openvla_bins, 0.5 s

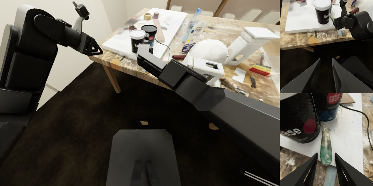R 43 -281 586, 12 -28 95, 99 14 -9, 46. L -193 -195 360, 38 -7 92, 82 49 -30, 32. Base. Camera 418, 0 -51 -86

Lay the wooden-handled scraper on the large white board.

125 139 112 113 124 128 157 128 128 128 128 128 128 83 128 128 128
